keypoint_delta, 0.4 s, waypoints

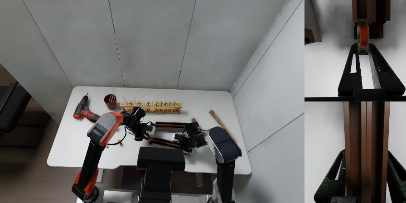R 162 1011 357, -48 87 12, 23 0 97, 42. L -14 998 409, 54 83 -13, -25 1 -97, 13. Camera 1042, 1 83 56, 100 -1 0

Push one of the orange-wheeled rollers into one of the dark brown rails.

R501501500508499541488499459 L515501496502500513496500488
